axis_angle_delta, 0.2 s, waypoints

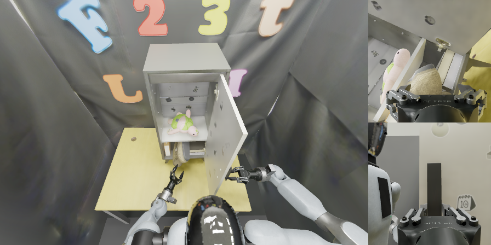R 278 -157 498, -7 98 17, 100 7 0, 30. L 454 87 214, 88 -47 9, -13 -41 -90, 101. Camera -40 72 1266, 67 -1 -74, -1 -100 0

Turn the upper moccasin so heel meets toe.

right position: 0.4 -0.2 0.0; rotation: -0.19 0.09 -0.98 1.4; gripper: 0.0
left position: 0.7 -0.7 0.4; rotation: -0.98 0.13 -0.14 17.5; gripper: 10.1
